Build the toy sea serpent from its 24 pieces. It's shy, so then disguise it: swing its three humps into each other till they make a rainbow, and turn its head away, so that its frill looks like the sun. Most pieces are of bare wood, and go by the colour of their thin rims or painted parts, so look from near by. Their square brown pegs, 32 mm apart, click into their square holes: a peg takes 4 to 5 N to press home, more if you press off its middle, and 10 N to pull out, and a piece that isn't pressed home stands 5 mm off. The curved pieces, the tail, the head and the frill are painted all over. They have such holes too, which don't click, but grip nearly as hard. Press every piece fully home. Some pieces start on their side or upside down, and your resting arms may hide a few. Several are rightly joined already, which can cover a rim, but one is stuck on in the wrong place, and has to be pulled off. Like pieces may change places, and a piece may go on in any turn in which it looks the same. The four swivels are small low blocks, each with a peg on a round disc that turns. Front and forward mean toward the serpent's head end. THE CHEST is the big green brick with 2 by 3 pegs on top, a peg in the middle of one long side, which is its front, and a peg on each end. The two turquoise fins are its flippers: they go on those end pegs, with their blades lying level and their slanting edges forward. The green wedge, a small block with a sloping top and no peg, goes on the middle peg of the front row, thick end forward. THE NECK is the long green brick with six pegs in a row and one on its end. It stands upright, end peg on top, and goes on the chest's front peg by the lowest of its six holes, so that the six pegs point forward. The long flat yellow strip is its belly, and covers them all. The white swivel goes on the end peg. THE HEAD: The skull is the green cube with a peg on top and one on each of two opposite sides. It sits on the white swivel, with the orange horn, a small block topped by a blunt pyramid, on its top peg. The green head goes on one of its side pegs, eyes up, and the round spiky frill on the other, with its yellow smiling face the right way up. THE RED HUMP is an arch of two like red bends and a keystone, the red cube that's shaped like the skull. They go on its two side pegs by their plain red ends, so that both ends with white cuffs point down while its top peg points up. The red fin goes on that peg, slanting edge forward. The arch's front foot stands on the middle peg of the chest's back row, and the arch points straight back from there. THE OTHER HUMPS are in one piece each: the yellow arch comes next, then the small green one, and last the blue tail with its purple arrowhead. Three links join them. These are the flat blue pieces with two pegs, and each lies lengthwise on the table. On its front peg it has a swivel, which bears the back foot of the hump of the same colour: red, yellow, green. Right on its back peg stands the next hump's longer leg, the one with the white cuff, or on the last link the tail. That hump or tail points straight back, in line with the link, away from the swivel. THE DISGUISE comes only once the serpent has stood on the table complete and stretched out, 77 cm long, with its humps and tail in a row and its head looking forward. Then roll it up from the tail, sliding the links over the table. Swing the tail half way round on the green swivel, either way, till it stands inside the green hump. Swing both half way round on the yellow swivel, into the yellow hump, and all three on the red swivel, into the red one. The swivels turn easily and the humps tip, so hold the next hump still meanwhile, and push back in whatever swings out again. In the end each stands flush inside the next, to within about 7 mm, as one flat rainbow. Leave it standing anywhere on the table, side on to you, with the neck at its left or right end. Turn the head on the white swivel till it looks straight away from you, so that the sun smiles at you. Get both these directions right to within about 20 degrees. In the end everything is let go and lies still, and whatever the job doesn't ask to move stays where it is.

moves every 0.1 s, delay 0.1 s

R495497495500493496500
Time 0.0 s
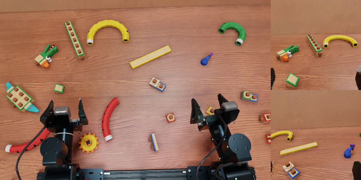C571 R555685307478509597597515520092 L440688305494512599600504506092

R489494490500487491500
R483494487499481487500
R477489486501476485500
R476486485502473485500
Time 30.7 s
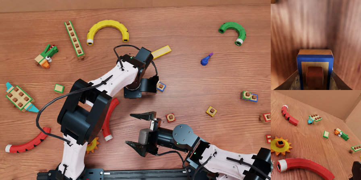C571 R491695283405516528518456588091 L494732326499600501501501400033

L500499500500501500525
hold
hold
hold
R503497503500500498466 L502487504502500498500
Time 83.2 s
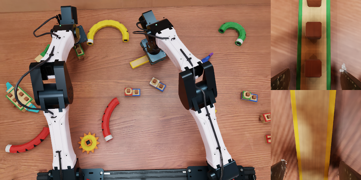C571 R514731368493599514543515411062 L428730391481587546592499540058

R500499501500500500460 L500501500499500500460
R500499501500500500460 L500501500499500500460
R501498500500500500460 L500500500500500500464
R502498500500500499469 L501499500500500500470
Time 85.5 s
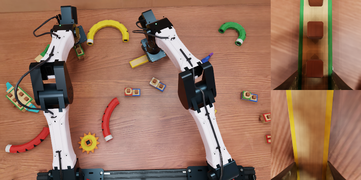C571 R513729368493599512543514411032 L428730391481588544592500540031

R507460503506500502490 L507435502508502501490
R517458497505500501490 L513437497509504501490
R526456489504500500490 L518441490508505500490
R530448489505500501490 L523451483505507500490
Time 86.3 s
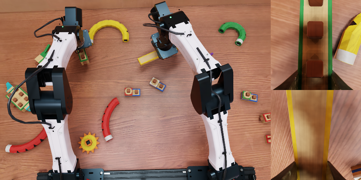C571 R526713362493599514541516410032 L440720377486590542595501530031

R531469490504498501490 L526462488508509500490
R533469487504498501490 L528465485507509500490
R539465484504498500490 L532466478506511500490
R532467489505498500490 L527466487507509500490
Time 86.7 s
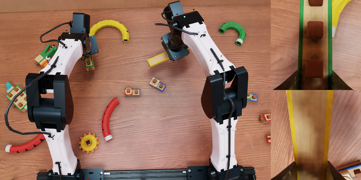C571 R535708358493599514542515410032 L448718369489590543598502521031

R532467489505498500490 L527466488508509500490
R534470484503498500490 L528468485508509500490
R540470480 L532471478507510500490
R533472485503498500490 L526471486507508499490
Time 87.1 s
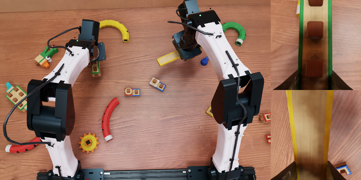C571 R542703356493599515542517411032 L456716363493590544599501513031

R532471484503498500490 L526471487507509499490
R533471482503497500490 L528472485507509499490
R538470479502498500490 L532474479507510499490
R531473483503498500490 L527473486507509498490
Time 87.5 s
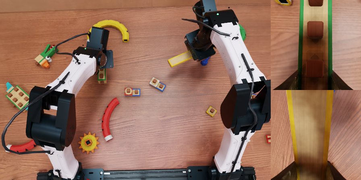C571 R552698353493599515542516411032 L465716356497590544600501504031

R518484490502498500490 L527474486507509498490
R507497493500497500490 L528475484507509498490
R504505494498498500490 L532476479506510499490
R504505495 L527476486506508499490
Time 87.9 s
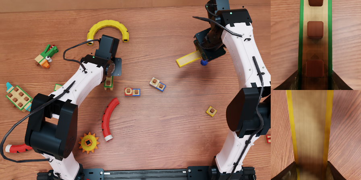C571 R557695351493599516542517411032 L475715347503590544600501492031

R504504495 L526476486507508498490
R504504495 L528478483506508498490
R504504495 L532478479506509498490
R504504495 L526477486506507498490
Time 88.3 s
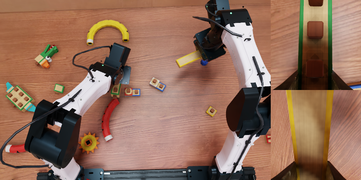C571 R557695351493599516542517411032 L483715341507590544599501483031

R504504495 L524478486506506497490
R504504495 L527478484507507497490
R504502496 L532479479506508497490
R503500498 L526478486506506497490
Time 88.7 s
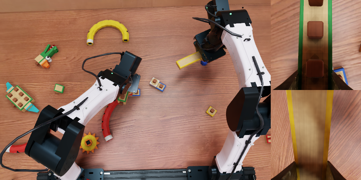C571 R558696350493599514543516411032 L494715332512590543596501471031

R502499499 L524478487506505497490
R502499499 L526480484506506497490
R502499499 L532481479506507497490
R502499499 L525480485506505496490
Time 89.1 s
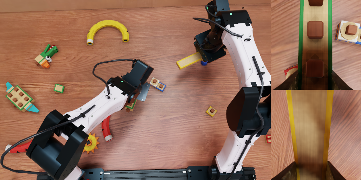C571 R558696350493599514543516411032 L501716326515590541593501463031

R502499499 L524481487506504496490
R502499499 L526483485505505497490
R502499499 L531486480505507497490
R501498499 L525486486504505497490
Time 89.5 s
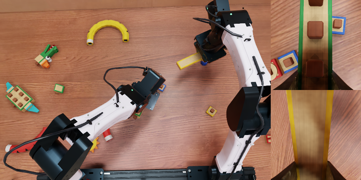C571 R558696350493599513543515411032 L510716319519590540589501455031

R501497500 L525488488504504497490
R500497501 L530490487504505497490
R500497501 L537493485504507497490
R500497501 L532492490503505497490
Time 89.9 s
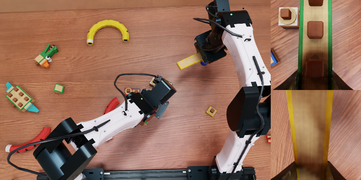C571 R558696350493599513543515411032 L518717312523589538585501447031

R500497501 L533488492504504496490
R500497500 L540482493506505494490
R500497500 L546481490506507493490
R500497500 L539482493505505494490
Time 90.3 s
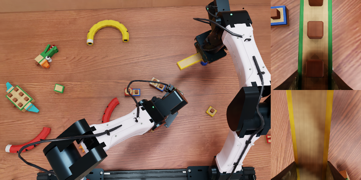C571 R558696350493599513543515411032 L527719305526590536580501440031

R500497500 L533492492504504495490
R500497500 L531502491504504495490
R500497500 L530508489503504496490
R500497501 L518512492502503498490
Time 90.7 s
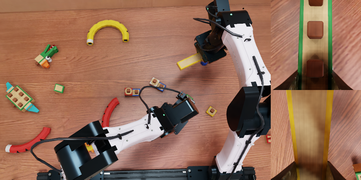C571 R558697350493599513543515411032 L537723299531589534574500433031

R500497501 L508512498
R500496501 L502510501502499499490
R500496501 L497511500
R500496501 L497509501
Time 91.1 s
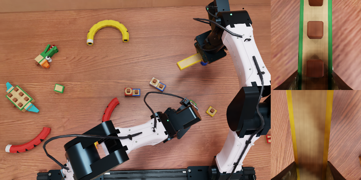C571 R558697350493599513543515411032 L539728297532588534573500431032

R500497501 L498507502501498500490
R500496501 L497508501
R500497501 L499505502
R500497501 L500503502501498501490
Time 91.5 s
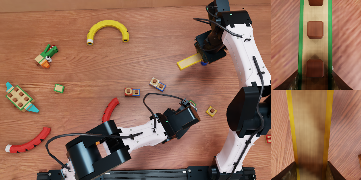C571 R558697350493599513543515411032 L539729298533587535573500431032

R500497501 L502500503
R500497501 L503499504501498500490
R500496501 L504499504
R500497501 L503499504
R500497501 L503499504
R500497501 L503499504
R500497501 L503499504
R500497501 L503499504
R500497501 L503499503
R500497501 L502499502
R500497501 L501499502
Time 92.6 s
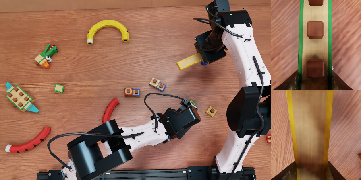C571 R558697350493599513543515411032 L540730298533587536573500432032

R500497501 L501499502
R500497501 L501499502
R500497501 L501499502
R500497501 L501499502
R500497501 L501499501
R500497501
R500497501
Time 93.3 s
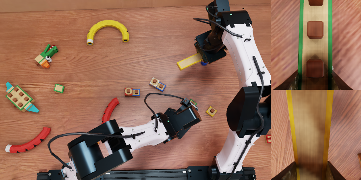C571 R558696350493599513543515411032 L540730298533587536574500432032

R500497501
R500497501
R500498501
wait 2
L500499501500500500532
L500499501500500500532
L501498500500500500525
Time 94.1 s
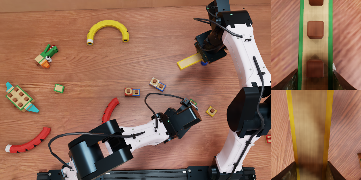C571 R558696350493599513543515411032 L540730298532587536574501433049

L502494500
L503492500
L504492500
R495487485502497500490 L499472494501502496500
R491474471504494500490 L493453488502502495500
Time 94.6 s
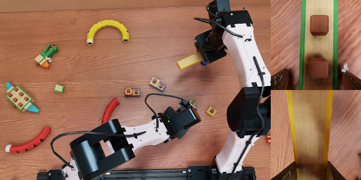C571 R558695350493599514543516411032 L539732298530588536575502433062

R486479458503492501490 L487443484503503493500
R482493452499490501490 L484441482504505491500
R479512451494489500490 L477452479503506493500
R479523453493488500490 L471467478502509495530
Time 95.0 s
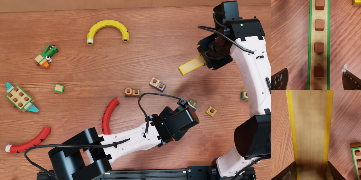C571 R555685337490597521549523416032 L534716294535586538574500433062

R480525453494488500490 L469473478503513494530
R481523452495489500490 L468476478503516493514
R486519466495492500490 L479482483502514493500
R486521466494492500490 L483484488503514493500
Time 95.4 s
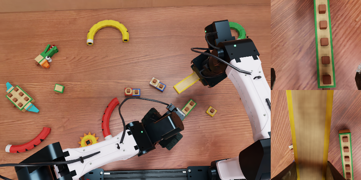C571 R550688325488597519556523420032 L525711289541583537568499427091

R485525463494491500490 L483487489503516492500
R483528454493490499490 L478487487503518492500
R487522466495492499490 L486487489503515493500
R488525467495493499490 L490489489503516493500
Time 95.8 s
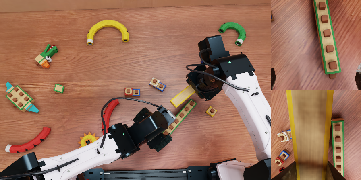C571 R546691314486597517563522426032 L518707288550579535560498420091

R488531465495493499490 L490492490504518492500
R486536456493492499490 L486493490504519491500
R491529467494494499490 L492493489504516493500
R492534471493496499490 L494494489504518492500
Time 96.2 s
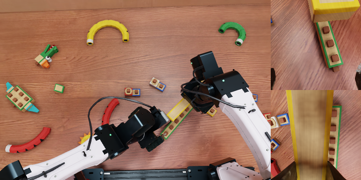C571 R542696306484597516568523431032 L515707288557576532552497415091

R493542473494496499490 L494495491505520491500
R493544470492497498490 L492495492505520491500
R497548476491498497490 L494497490505523490500
R499551484491500497490 L495498490505525489500
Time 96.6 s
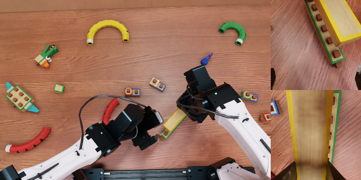C571 R540704301482597516572524434032 L512707289564572527542497409091

R502545485491500497490 L496498488504522491500
R504536482489500496490 L497500487505524490500
R503525483491500497490 L497504488505526488500
R502520485492500497490 L498503494507528487500
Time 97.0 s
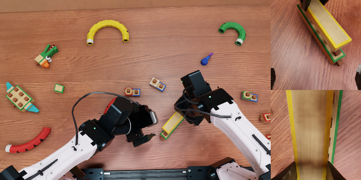C571 R539712301483597515572523434032 L510707290573565520528498404091

R503520485492500497490 L502497496508531485500
R503520485492500497490 L509493501511532483500
R503520485492500497490 L515487508514532480500
R503520485492500497490 L522491514515531479500
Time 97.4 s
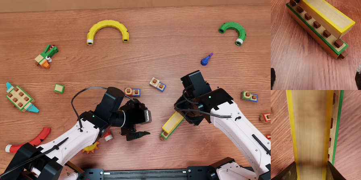C571 R539712301482597515572523434032 L509713293580559504507498400091

R503520485492500497490 L524498515514531479500
R503520485492500497490 L518496507511523483500
R502516487493500498490 L517493506511519484500
R500509493496500499490 L517491507510516485500
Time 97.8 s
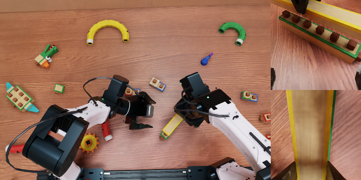C571 R540715299484598511572519433032 L515718299586550489484505401091

R499504497 L518495510508515487500
R499503498 L515496506507513488500
R500502498 L513492504506512488500
R500502498 L511491501505510489500
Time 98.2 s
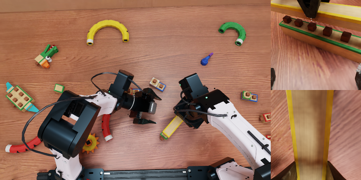C571 R540716298485598509572517433032 L519722304587545482475510404091

R500502498 L509488499505509490500
R500502498 L504488494503507492500
R500502498 L502488492502506493500
R500502498 L500489489500505494500
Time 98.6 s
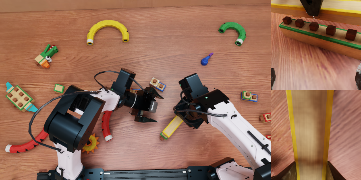C571 R540716298485598509572517433032 L521723305588544480472513405091

R500502499 L499491487499505494500
L498493486498505495500
L498493486498505495500
L499493487499504495500
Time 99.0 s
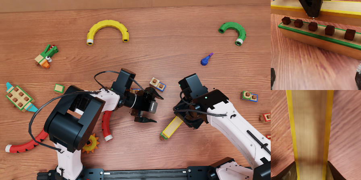C571 R540716297485599508572517433032 L521724305588544479471512405091

L499491488499504494500
L499491488499504494500
L499491488499504494500
L499491488499504494500
L499491488499504494500
L499491488499504494500
L499491488499504495500
L499491487499504495500
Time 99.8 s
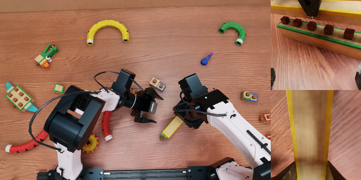C571 R540716297485599508572517433032 L521724305588544479471513405091

L499491488499504495500
L499491488499504495500
L499491488499504494500
R499502500500500499490 L500488486498505493500
R498503500 L500486484497506491500
R498504500500500498490 L500484483497507490500
R499504501 L500483482496507489500
R500505501500501497490 L500487485498506492500
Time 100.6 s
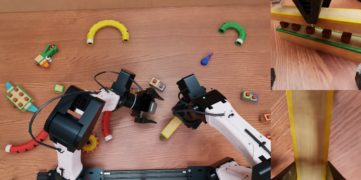C571 R538718297485599508573516433032 L521722303589540477470512405091

R501507501499501496490 L499491488499504495500
R502505501499501497490 L499493490500503496500
R503502502 L498493490500503496500
R503499502 L498493490500503496500
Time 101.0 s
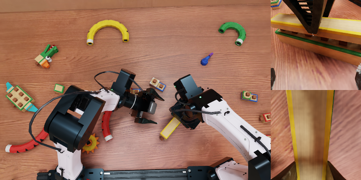C571 R538719297486599506573514433032 L521722303589539476470512406091

R503499503 L498493490500503496500
R503499503 L498493490500503496500
R503499503 L498493490500503496500
R503499503 L498493490500503496500
R503499502 L499491492500503495500
R502499502 L501490495501503495500
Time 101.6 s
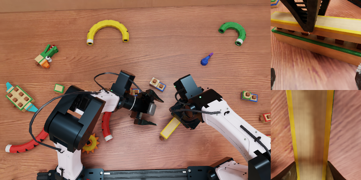C571 R538719297487599506573514433032 L520723302589539475469510405091

R502499502 L501490498501502496500
R502499502 L501491499502502497500
R501499502 L501492499502501497500
R501499502 L501492499502501497500
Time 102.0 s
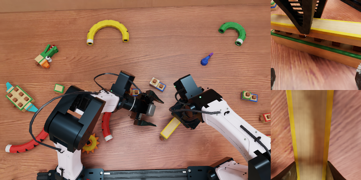C571 R538719297487599506573514433032 L521722301589538474468511406091

R501499502 L501492499
R501499502 L501492499
R501499502 L501492499
R501499502 L501492500
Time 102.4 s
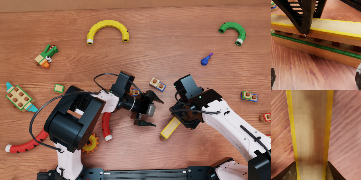C571 R538719297487599506573513433032 L521722301589537474468511406091

L501492500
L501492500
L501492500
L501492499
L501493500
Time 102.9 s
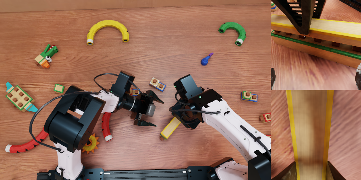C571 R539719297488599506573513433032 L521722301589537474468511406091

L501494500
L501494500
L500494500
R501500501 L500494500
R503501502500501500490 L500494500
R502501502 L501495500
R502501501 L501495500
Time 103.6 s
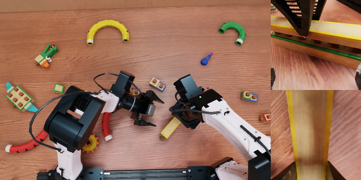C571 R539719297488599506573513433032 L521722301589536474468512406091

R502501501 L500495500
R502500501 L500495500
R502501501 L500495500
L500495500
L500495500
L501495500
L501495500
L500495500
L500495500
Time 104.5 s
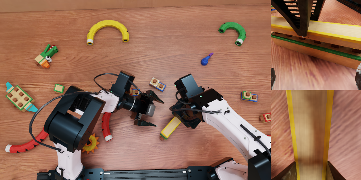C571 R539720298488599507572513432032 L521721301589536474468512406091

L500495500
L501495500
R499500498 L501495500
R499501496499498499490 L500495500
R499501497 L500495500
R499501497 L500495500
R499500497 L500495500
R499500497 L500495500
R499500498 L501495500
R500500498 L501495500
R499500498 L500495500
R499500497 L500495500
R499500497 L500495500
R499499498 L501495500
R499500498 L501495500
R499499498 L500495500
R499500498 L500495500
R498494500503499501490 L500495500
R497489503505499502490 L500495500
R497489503505499502490 L500495500
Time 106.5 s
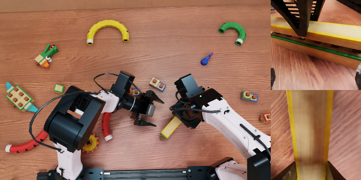C571 R539720298488599506572513432032 L521722301589536474468512406091

R497491502505499502490 L501495500
R498493501503499501490 L501495500
R498494500 L500495500
R499498499501499500490 L500495500
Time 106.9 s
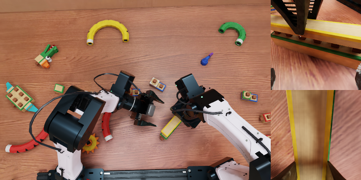C571 R539719299487599509572515432032 L521722300589536474468512406091

R499501498500499499490 L500495500
R500504497498499498490 L500495500
R500504497 L501495500
R499504497 L501495500
R499502497 L501495500
R499502497 L500495501
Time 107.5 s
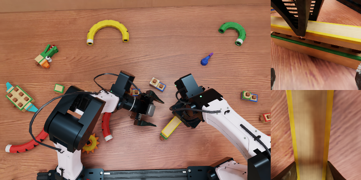C571 R539720298488599508572514432032 L521722301589536474468512406091

R499503497498499499490 L500495501
R500504495498499499490 L500495500
R500505495497499498490 L501495500
R500504495498499498490 L501495500
R500505495497499498490 L500495500
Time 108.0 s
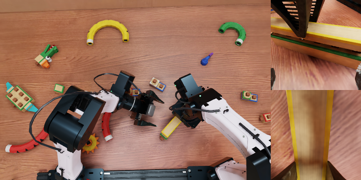C571 R540721298489599507572512432032 L521722301589536474468512406091

R499505495497499499490 L500495500
R498505495497499499490 L500495500
R498504494497499500490 L500495500
R498504494497499500490 L501495500
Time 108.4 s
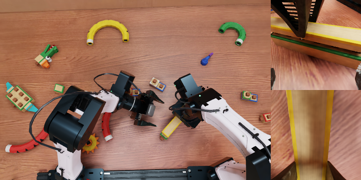C571 R540721298490599507573512432032 L521722301589536474468512406091

R498504494497499500490 L501495500
R498504494497499500490 L500495500
R498504494497499500490 L500495500
R498504494497499500490 L500495500
R498504495497499500490 L500495500
R498504495 L500495500
R498504495 L501495500
R498504495 L501495500
R498504495 L500495500
R496495497500499503490 L500495501
R493486499504499505490 L500495500
R494487499504499505490 L501495500
R494487499504499504490 L501495500
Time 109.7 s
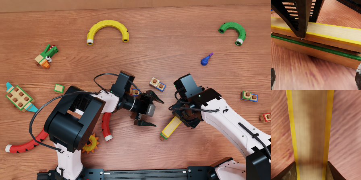C571 R540720298490599507573513432032 L521722301589536474468512406091

R496491498502499503490 L500495500
R497493498502499502490 L500495500
R497496497500499502490 L500495500
R497499495498499501490 L500495500
R497502494497499501490 L501495500
R497502495 L501495500
